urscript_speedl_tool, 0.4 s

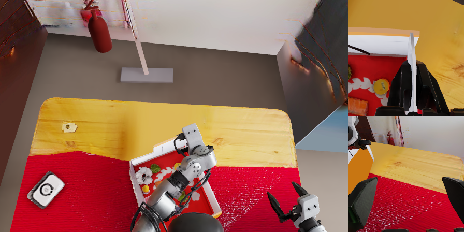R 332 884 181, -38 29 88, 92 10 37, 82. L 62 975 361, -23 79 57, 92 -1 38, 3. Camera 1070, 1 90 43, 100 -1 0

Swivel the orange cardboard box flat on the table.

speedl(in_tool([0.000, 0.000, 0.000, 0.00, 0.00, 0.00]), a=5) # right
rq_move(0) # right
speedl(in_tool([0.012, -0.023, 0.011, 0.10, 0.02, -0.11]), a=5) # left
rq_move(255) # left
